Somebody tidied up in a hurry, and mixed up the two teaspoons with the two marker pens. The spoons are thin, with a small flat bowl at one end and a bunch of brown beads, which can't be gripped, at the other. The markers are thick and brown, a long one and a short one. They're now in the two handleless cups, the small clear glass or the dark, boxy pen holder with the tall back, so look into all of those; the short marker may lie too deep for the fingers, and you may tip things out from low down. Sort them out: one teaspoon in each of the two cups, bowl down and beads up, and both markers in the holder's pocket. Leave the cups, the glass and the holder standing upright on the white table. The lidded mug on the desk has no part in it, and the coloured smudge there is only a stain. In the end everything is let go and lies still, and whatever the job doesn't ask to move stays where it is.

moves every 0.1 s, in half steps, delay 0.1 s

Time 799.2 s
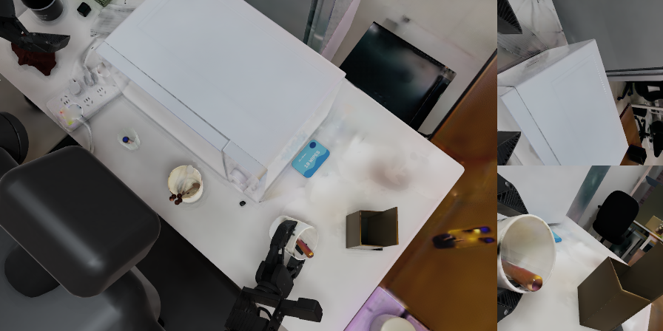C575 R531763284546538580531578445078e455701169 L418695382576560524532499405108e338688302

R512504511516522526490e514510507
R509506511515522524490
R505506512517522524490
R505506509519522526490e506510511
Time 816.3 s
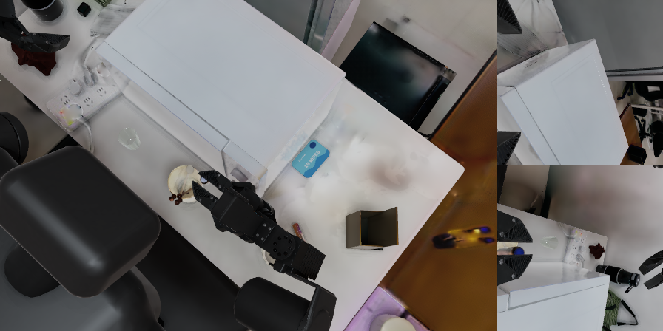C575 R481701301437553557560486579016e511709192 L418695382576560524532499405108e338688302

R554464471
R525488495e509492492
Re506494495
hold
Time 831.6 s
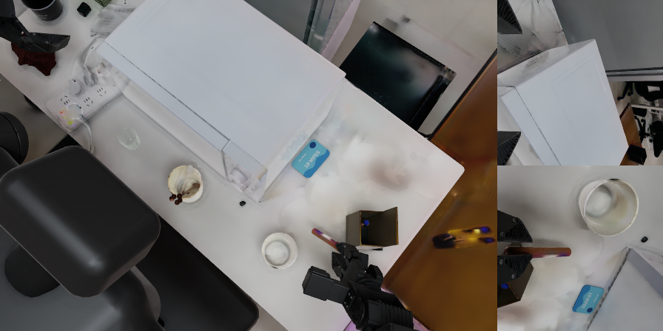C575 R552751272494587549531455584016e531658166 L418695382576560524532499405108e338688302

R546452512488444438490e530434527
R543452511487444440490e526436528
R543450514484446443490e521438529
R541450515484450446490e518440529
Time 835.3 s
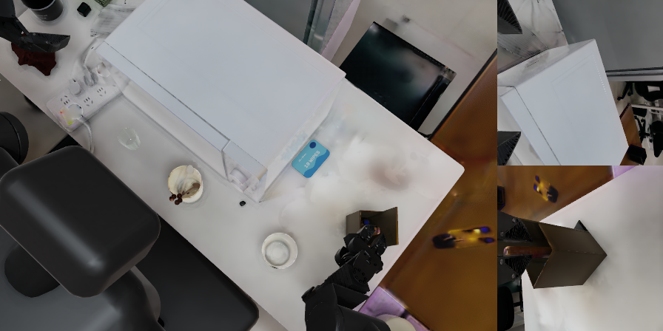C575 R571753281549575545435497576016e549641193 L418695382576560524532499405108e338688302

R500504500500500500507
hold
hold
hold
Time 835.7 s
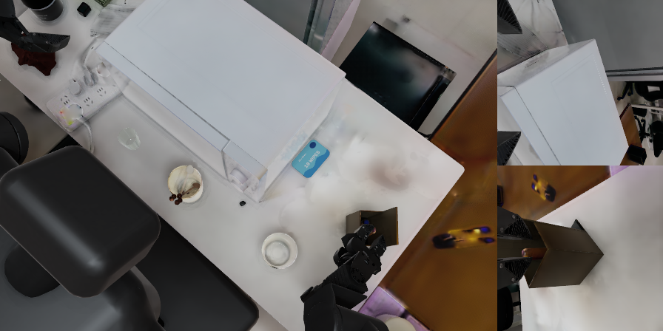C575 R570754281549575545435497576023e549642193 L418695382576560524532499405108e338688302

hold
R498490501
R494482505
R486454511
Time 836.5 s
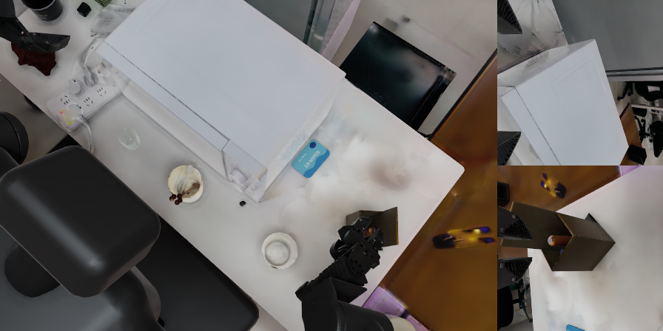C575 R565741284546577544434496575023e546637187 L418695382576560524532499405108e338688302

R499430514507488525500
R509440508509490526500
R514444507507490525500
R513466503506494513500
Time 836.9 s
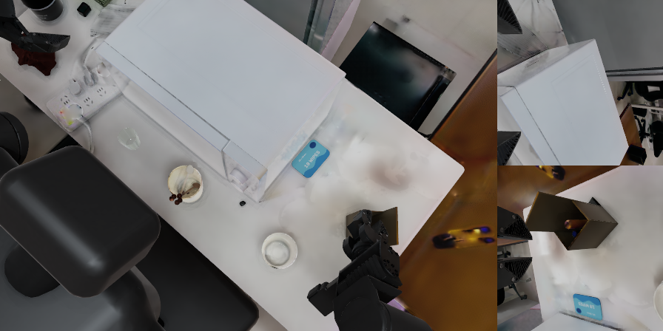C575 R563729285526582550430480569023e541634178 L418695382576560524532499405108e338688302

R514484501
hold
hold
hold
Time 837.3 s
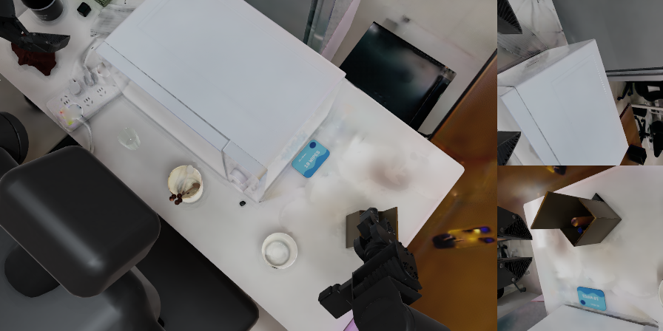C575 R564726286523582552430477567023e540634177 L418695382576560525532499405108e338688302

L502504499e500500497
L505514493499504498500e498498491
L509528485495510497500e496496480
L508544478492514496500e496492473
L507556468491518495500e495490463
L507568455489520493500e494488455
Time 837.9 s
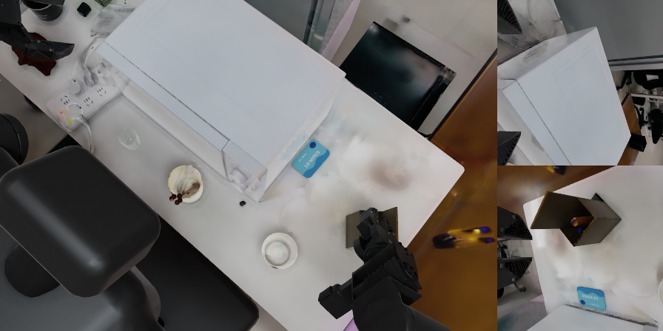C575 R564726286523582552430477567023e540634177 L420700379579559517523496403108e337687298

L503578443488520495500e495484450
L497582430486520493500e495480447
L494582420486520493500e496476444
L489582411486520493500e497474446
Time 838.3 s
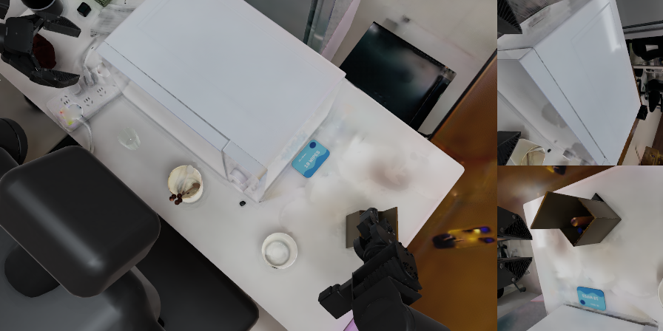C575 R564726286523582552430477567023e540634177 L421714367584555501508489401108e337684288

L487574405486520493500e498474450
L484566405486518493500e499472452
L485554409489514493500e500474456
L485544419491512495500e502476462
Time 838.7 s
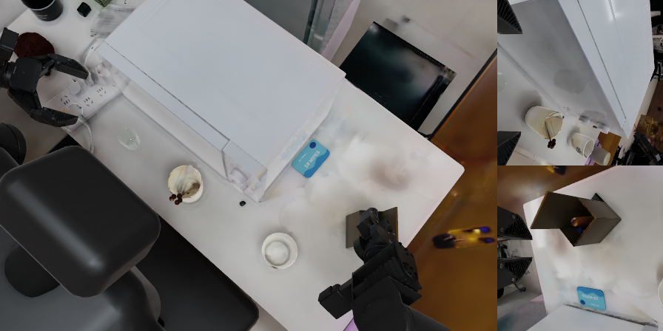C575 R564726286523582552430477567023e540634177 L419728349586549485493482402108e336680279

L488532435495508497500e502482470
L493518459496504498500e500488482
L496508483e499494493
L499502496
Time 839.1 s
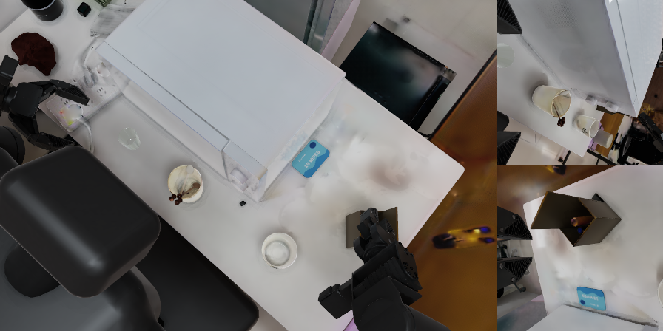C575 R564726286523582552430477567023e540634177 L417733338586547479488479403108e337676273

hold
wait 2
L506506498500502497500e503508503
L527518496503504487500e510530512
L559536493504508476500e522558523
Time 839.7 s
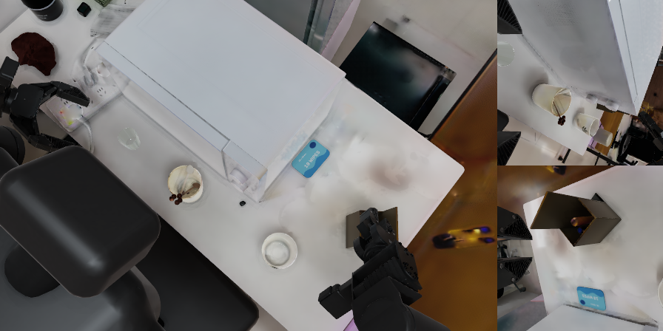C575 R564726286523582552430477567023e540634177 L418734337587545478486479403108e337678274

L587548483505514468500e532578536
L608552468505518462500e542588545
L618552452505522462500e552588551
L617546438506526467500e554580554
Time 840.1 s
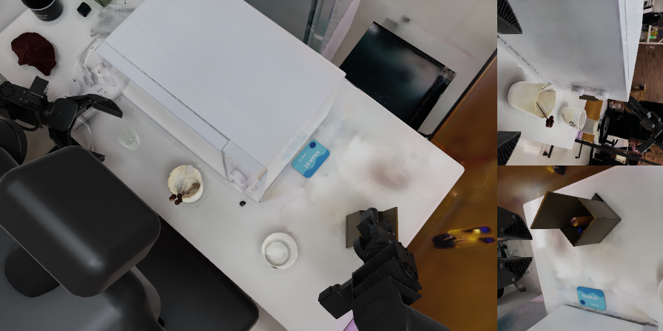C575 R564726286523582552430477567023e540634177 L435743332592526470472488405108e344692281

L603536436506526472500e552566551
L580524443506524479500e544550541
L549514462505516488500e529530526
L520504486502506493500e512512511
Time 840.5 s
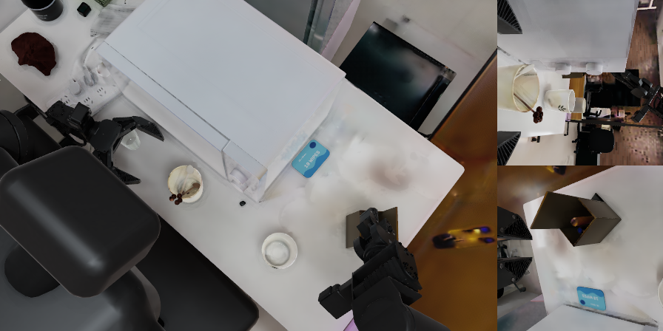C575 R564726286523582552430477567023e540634177 L453750320589512455455499411108e352704289

L504502499
hold
hold
hold
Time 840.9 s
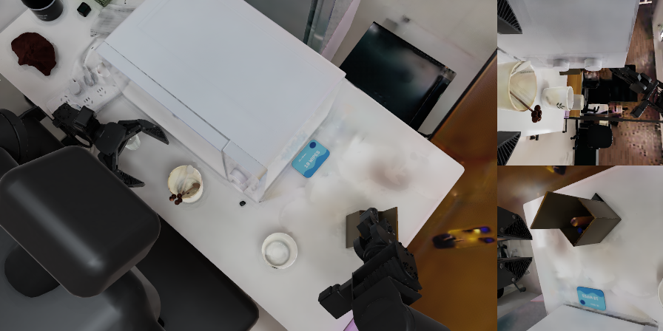C575 R564726286523582552430477567023e540634177 L455751319588510454454500411108e354705291

L506500501500500500472
L511502501500500500472
L517504504501500502460
L522506508500500500461e502504522
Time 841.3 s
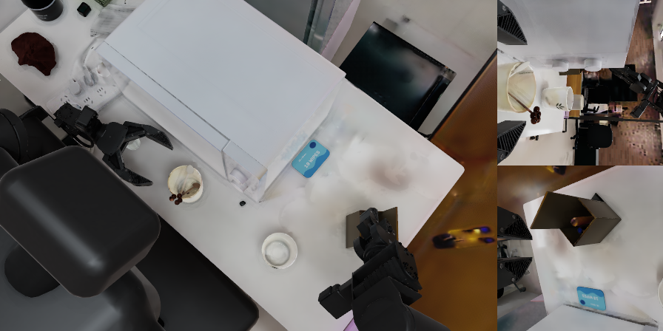C575 R564726286523582552430477567023e540634177 L456751319588510454453500412084e354706291

L526504510500500500460e503506526
L526506510500500500460
L519504508500500500471
L521504506500500500485
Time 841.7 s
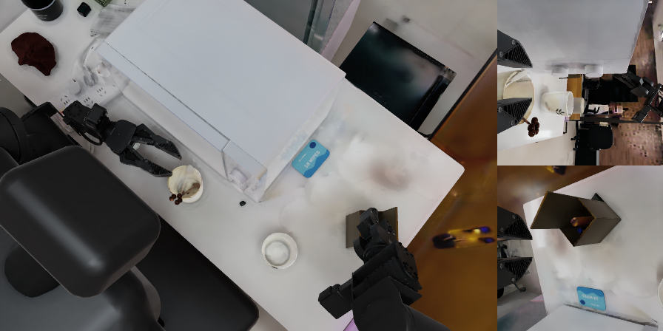C575 R564726286523582552430477567023e540634177 L460752321588510454453500411034e356707295

L525506505500500500494
L521504503
L522506498e505504512
L525508493e503504510
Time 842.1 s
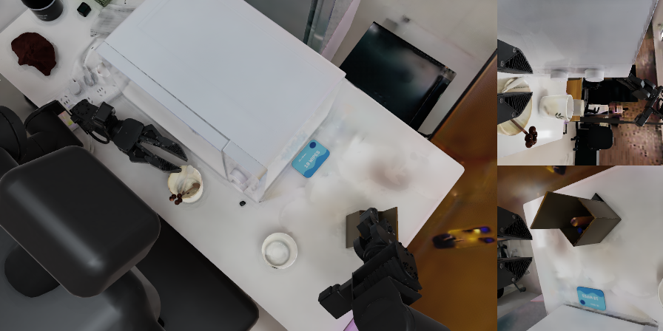C575 R564726286523582552430477567023e540634177 L465753322588510454454500411024e358709296

L519506492
L519504492
L521506491
L516504492
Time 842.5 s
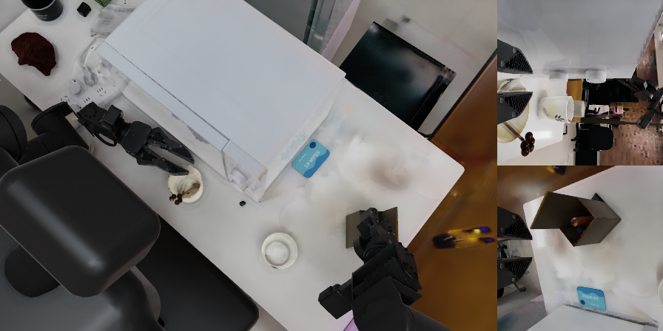C575 R564726286523582552430477567023e540634177 L469754320588510454453500412024e359710297

L505502493
L496502493e488492505
L491496489497498503500e481488502
L486492486
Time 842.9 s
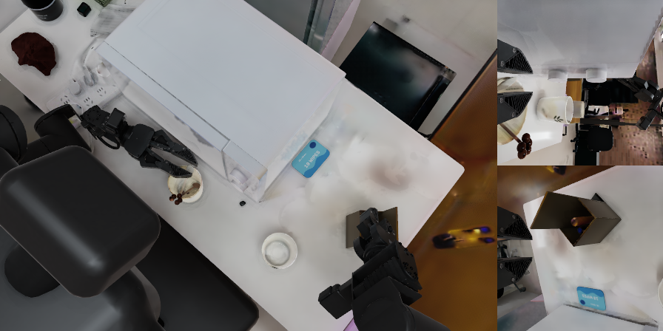C575 R564726286523582552430477567023e540634177 L470754319588510454454500411024e359710297

L484490487494500505500
L485490491491500505500
L486492493491498505494
L488496492493498504494
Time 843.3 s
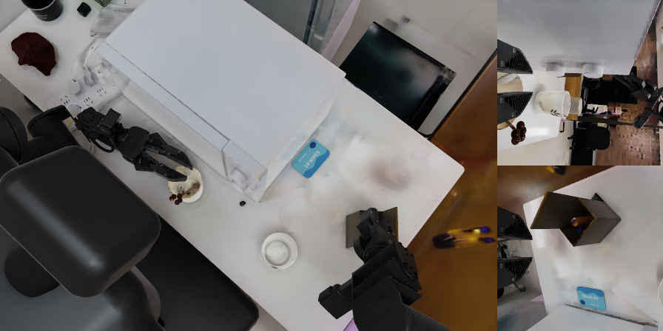C575 R564726286523582552430477567023e540634177 L467752316588510454454494411023e355707296

L489496493494498505495
L495498497
L495498497497500503500
L495500497494500502500
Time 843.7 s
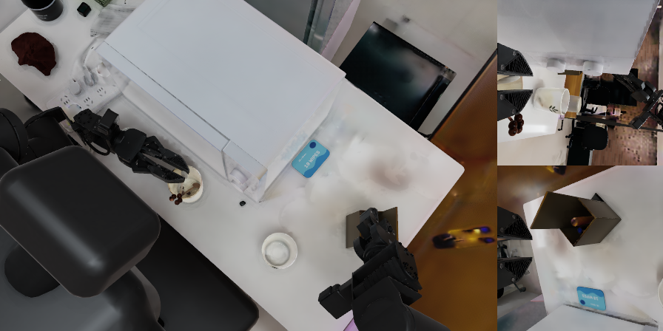C575 R564726286523582552430477567023e540634177 L466751315588511454455490411018e353705295

L493500495494500502500
L493500495495498504500
L493500495495498504500
L495500497
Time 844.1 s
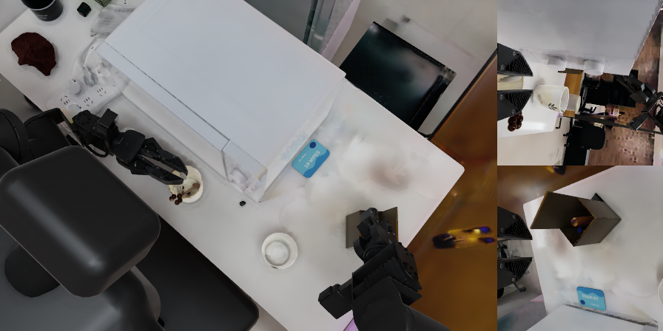C575 R564726286523582552430477567023e540634177 L465751314588510454455486412018e352704295

L495502497497500503500
L495502497495500504500
L495502497
L495500497496500501500
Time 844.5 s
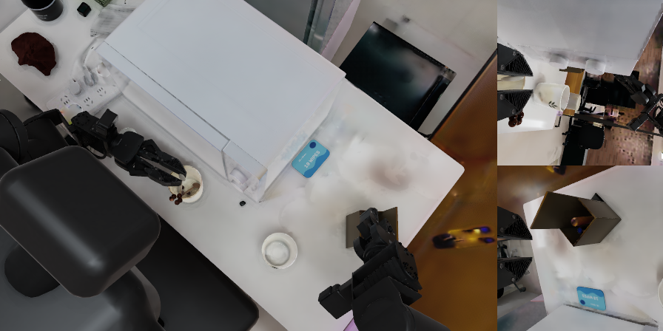C575 R564726286523582552430477567023e540634177 L464751313588511454456483412018e351703294

L496500498
L495504497497498503500
L493506495
L495504497497500503500
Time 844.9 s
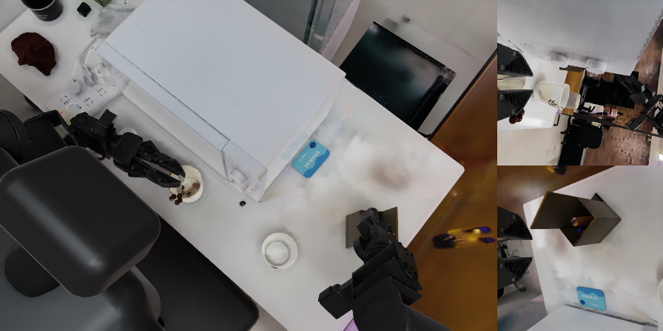C575 R564726286523582552430477567023e540634177 L463752312588510454456481412018e351703294

L499502498
hold
hold
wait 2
L502502506500500500490
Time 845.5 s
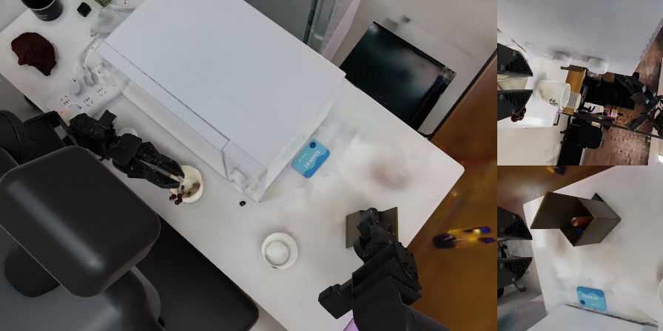C575 R564726286523582552430477567023e540634177 L463752312588511454456479412018e351703294

L503502510500500500490
L505502509500498500485
L501500504500498500490
hold
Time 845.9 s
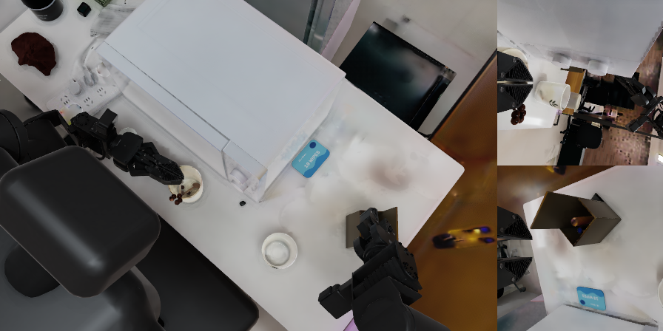C575 R564726286523582552430477567023e540634177 L463752313588510454456479412005e351703294

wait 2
L501490504
L503478503
L504448505
L504428507
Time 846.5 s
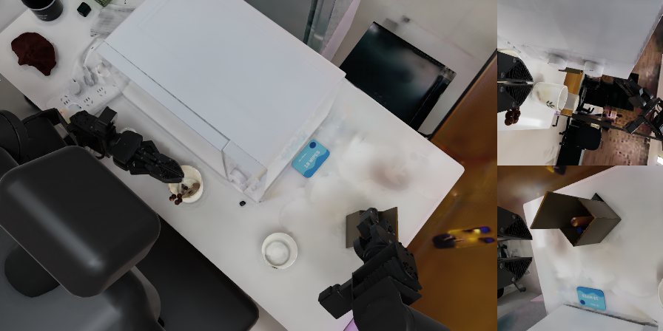C575 R564726286523582552430477567023e540634177 L464749313588510454457479412005e350702294

L505412509
L506408508
L506404508
L506404508
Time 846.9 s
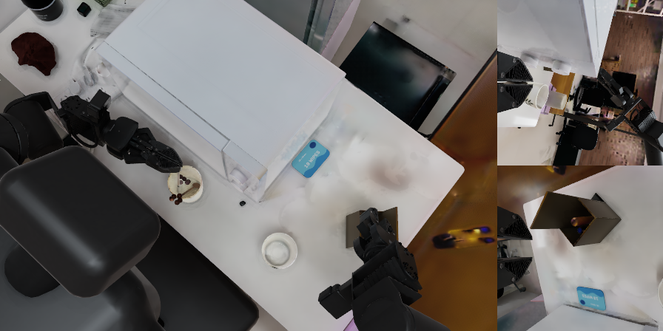C575 R564726286523582552430477567023e540634177 L465731315588510455457479412005e344696296

L503444503
L500482500
hold
hold
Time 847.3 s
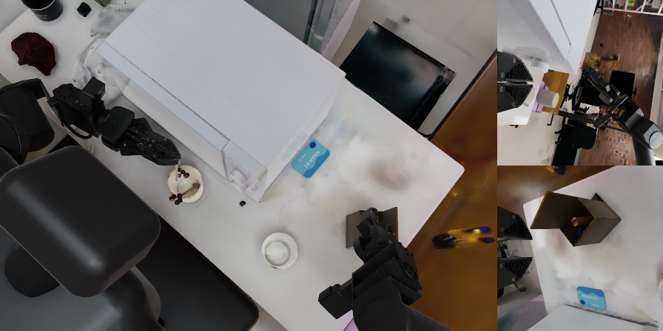C575 R564726286523582552430477567023e540634177 L466722316588510454457479412005e341693297

hold
L502496496497502500496e500500503
L508488488489502496496e501502504
L517474476478502489496e505506506
L523462468467502485496e508508506
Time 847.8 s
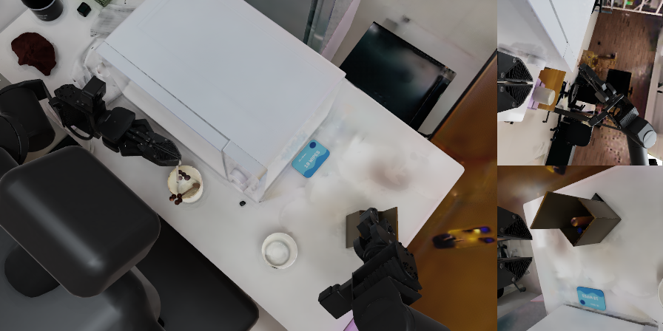C575 R564726286523582552430477567023e540634177 L467720315588506453456475414005e341693298

L526454463458502483496e509510508
L526450463449500482496e510512510
L526450466442502483496e510512510
L524454470437502487496e513514513
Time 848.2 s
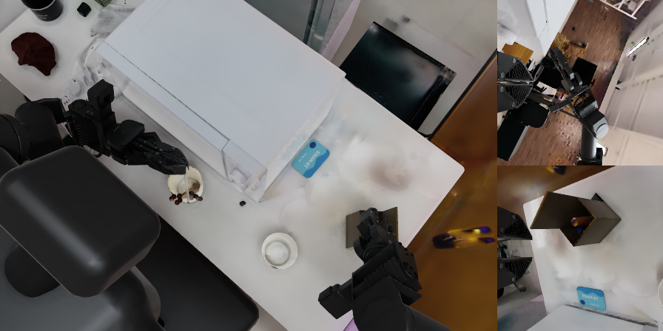C575 R564726286523582552430477567023e540634177 L472709308587479456451453426005e343695300

L523460478434502489496e513514513
L522472482431502492496e513514513
L521486488432502496496e513514513
L520500489433502500496e511512514
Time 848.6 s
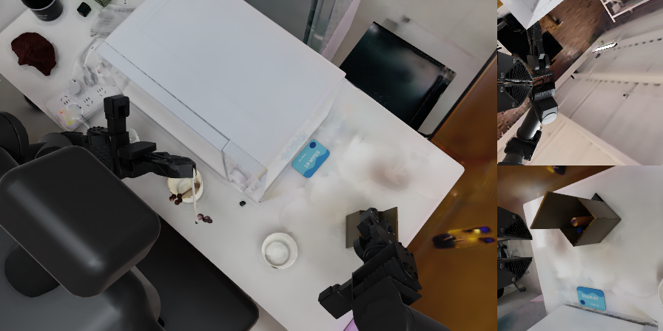C575 R564726286523582552430477567023e540634177 L476702305585454473447427456005e345698302

L519512492436502504496e510510512
L517526489441504507496e512510511
L515532487448504509496e509508511
L513536487454504510496e508506509
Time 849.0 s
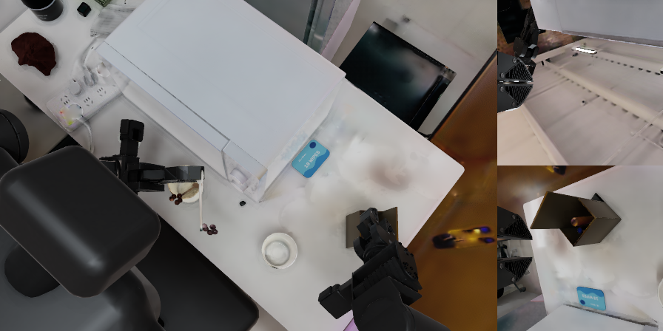C575 R564726286523582552430477567023e540634177 L480704304586450495450414494005e347699304

L509534485464504509496e506506508
L507528486475504507496e505504506
L504516492485502504496e504502505
L502508496e503502503
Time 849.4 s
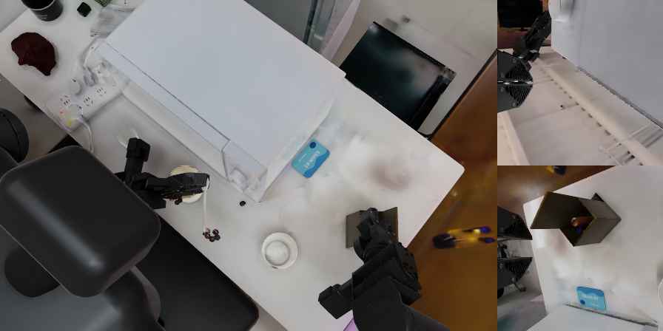C575 R564726286523582552430477567023e540634177 L481710302589455505455412517005e348700305

hold
hold
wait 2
R488496505498496501500e503486510
R456482516494480508500e508460529
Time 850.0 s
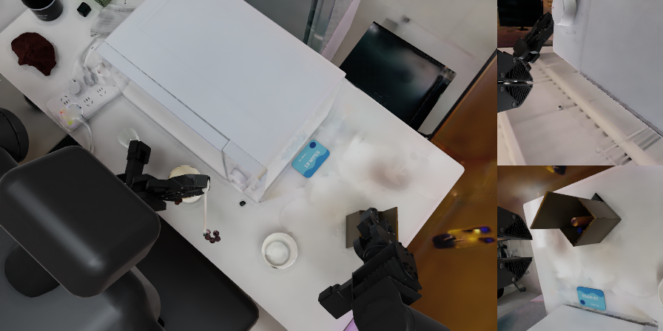C575 R564726286523582552430477567023e540633178 L482711302589455505455412518004e348700305

R408464526487462516500e512430555
R363446532482448522500e513410582
R314438523477438529500e507400606
R281432504472432536500e498404623
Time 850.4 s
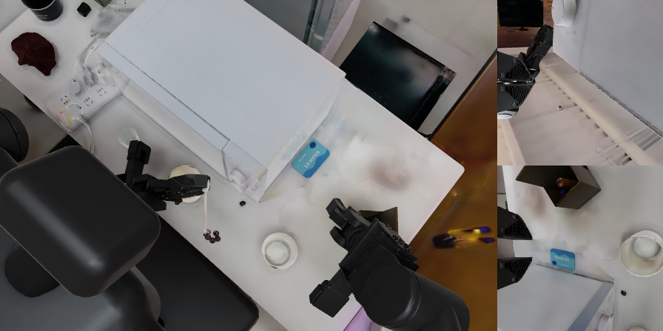C575 R540717290494588546417470547023e542620190 L482711302589455505455412518004e348700305

R267430481469434541500e490418630
R283432463468442539500e482438623
R327444456473454533500e482458600
R395464467482470520500e485476564
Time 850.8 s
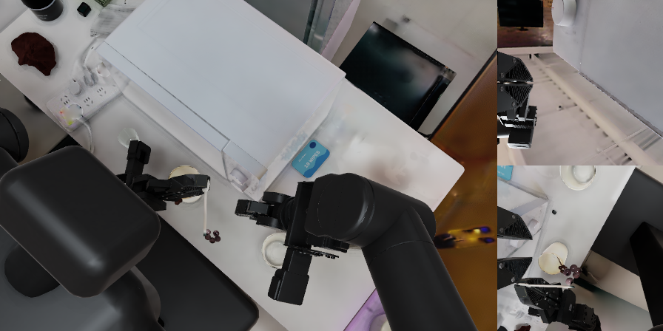C575 R494703285453587516415451518023e540605212 L482711302589455505455412518004e348700305

R460486486492488506500e493492526
R492498499
hold
hold
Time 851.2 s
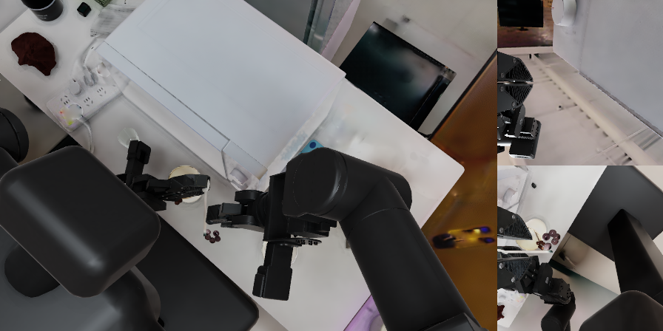C575 R485700282447585506416447513023e538602219 L482711302589455505455412518004e348700305

hold
R496510501
R488522502
R484528500
R487524497
R486524499
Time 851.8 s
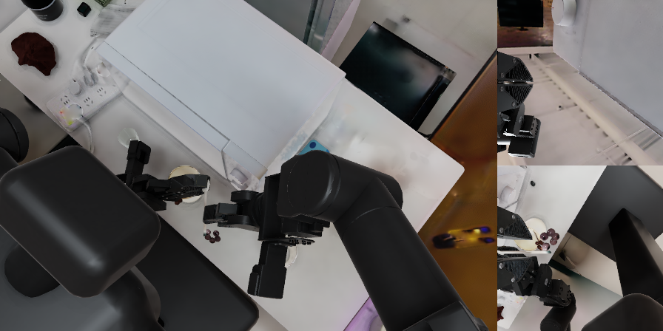C575 R483703283447585507416447513023e539603221 L482711302589455505455412518004e348700305

R484526500
R483526498501498502500
R485524497
R490512498498500501477
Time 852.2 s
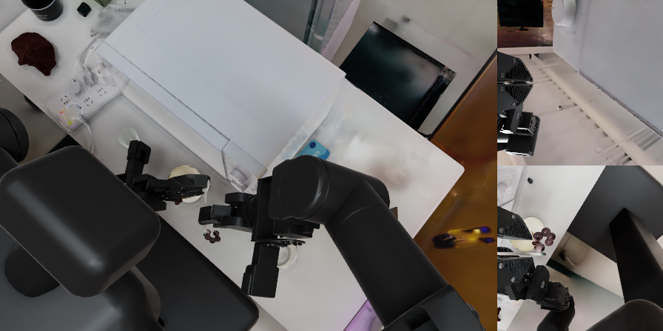C575 R481708283447585507416447512023e540605223 L482711302589455505455412518004e348700305

R496504498498500501477
R500502500500500500485
hold
hold
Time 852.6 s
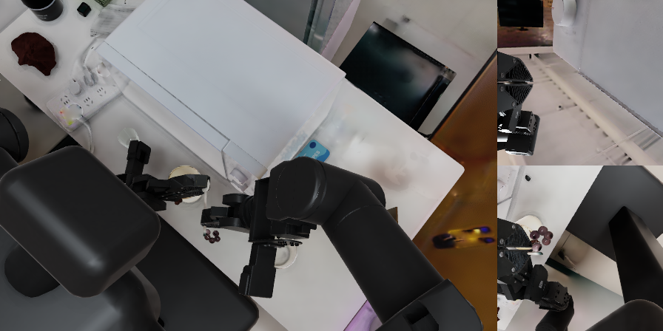C575 R480709283447584507417446512004e541606224 L482711302589455505455412518004e348700306

hold
L500498500500500500518
L500498500500500500519
L500500500500500500515
L500500500500500500506
hold
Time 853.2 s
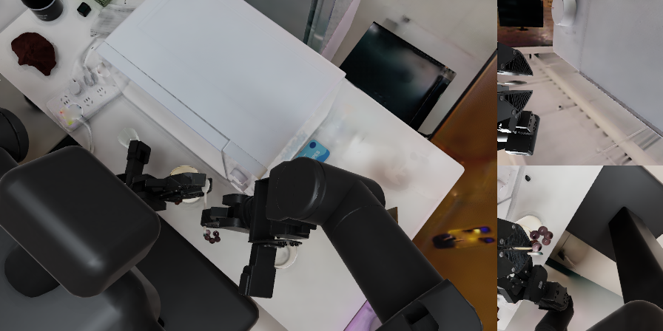C575 R480709283447584507417446512004e541606224 L482711302589455505455412518020e348700306

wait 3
R504486505 L489492496500500500507
R509474511 L478482492500500500507
R518452522 L457468486500500500505
R523436528 L445460483
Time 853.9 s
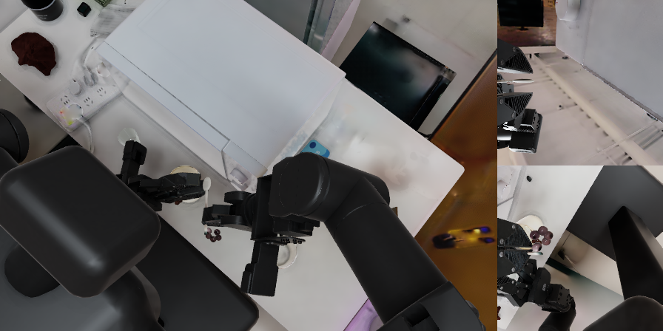C575 R481706284446584506417446513004e540605224 L479708301589455505455413518026e346698306

R518458522 L464476488
R507486512 L488494495
hold
hold
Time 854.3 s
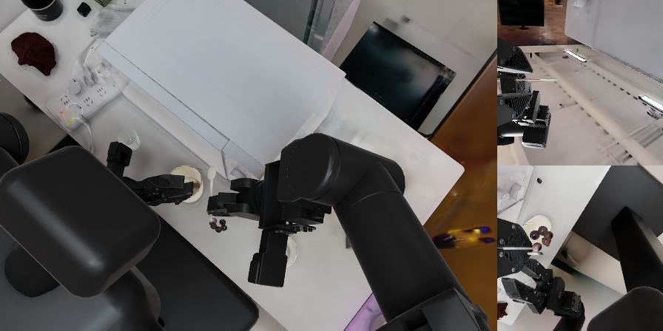C575 R483699287447584507417446512004e538602224 L473704299589455505455412518027e341692307

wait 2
R499498498498502501497e500500500
R500502497492510506497e504506499
R503510495485520513497e510514500
R505518493477532519497e517524499
R509524492471540524497e522532498
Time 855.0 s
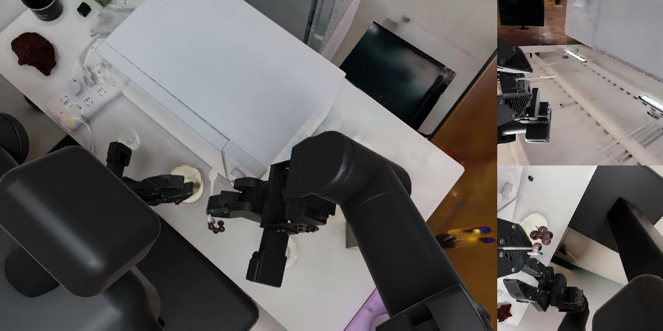C575 R483700287442581506422442524004e539604224 L473704299589455505455412518027e341692307

R515530490466546528497e523538497
R521536491462552529497e526542494
R529540492457556530497e525546493
R538546492454558532497e525550493
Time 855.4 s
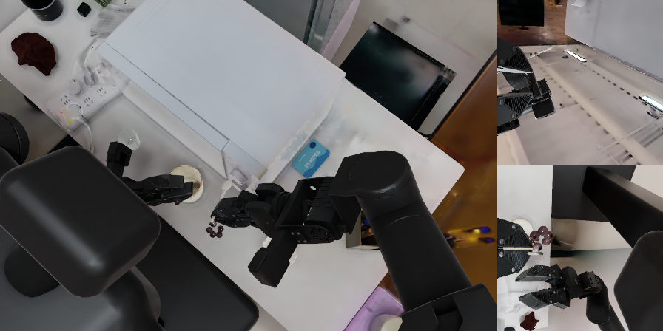C575 R486705286429570510449440562004e544611223 L473704299589455505455412518027e341692307

R547554488453558531497e525552490
R556562483453558531497e523550487
R560566479456556528497e519548485
R564572471456554526497e516546485
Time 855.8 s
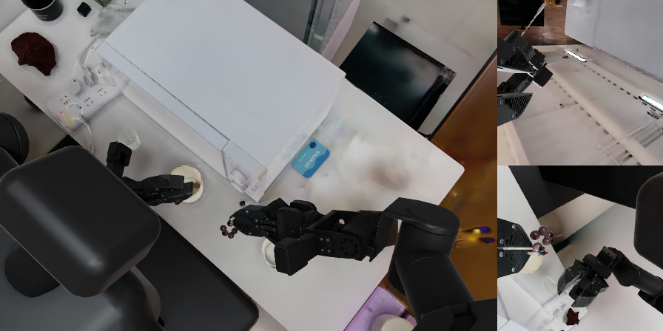C575 R495714285421557522494458591004e548620221 L473704299589455505455412518027e341692307

R563570464459550523497e513542481
R561568458463544518497e512536483
R555562457469538515497e509530485
R548554461475532510497e505526488
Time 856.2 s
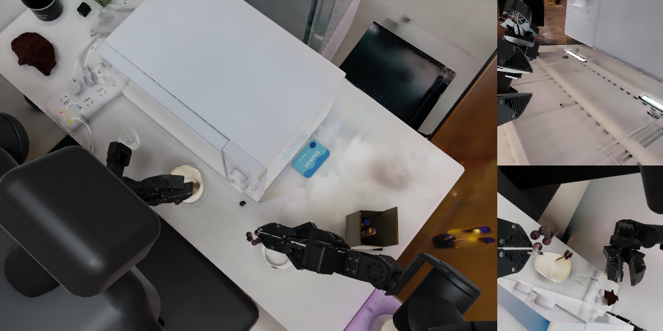C575 R508727279422553534531486594004e551628218 L473704299589455505455412518027e341692307

R535542466481522508497e504520489
R519526476488512505497e502512493
R508512488494506502497e500506497
R502502496
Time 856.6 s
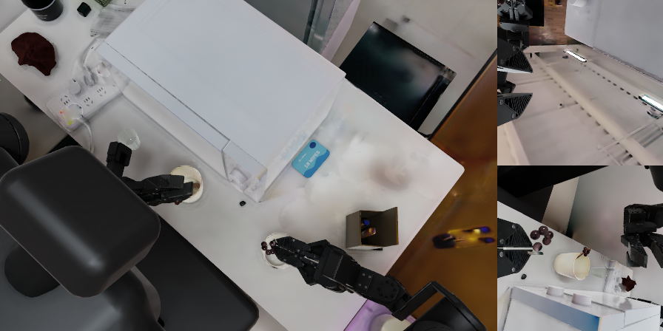C575 R514734274425553539544498590004e551632217 L473704299589455505455412518027e341692307

hold
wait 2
R497512497
R497524497497500500497
R497532497
